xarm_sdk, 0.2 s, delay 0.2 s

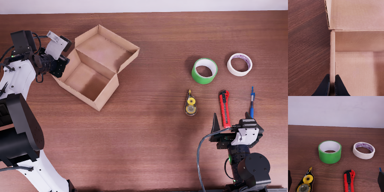R 235 -241 175, 99 0 -16, 1 -100 3, 94. L 486 298 89, 52 -36 -77, -57 -82 0, 5. Camera 31 27 897, 36 -1 -93, -2 -100 0
right.set_servo_cartesian([235.5, -240.6, 175.4, 170.5, -80.7, 9.9])
right.set_gripper_position(850)
left.set_servo_cartesian([486.1, 298.3, 88.7, 179.9, -39.3, -34.7])
left.set_gripper_position(42)

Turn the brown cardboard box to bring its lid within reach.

right.set_servo_cartesian([235.5, -240.6, 175.5, 170.4, -80.7, 9.9])
left.set_servo_cartesian([466.8, 312.4, 103.9, 180.2, -39.3, -20.4])
left.set_gripper_position(0)
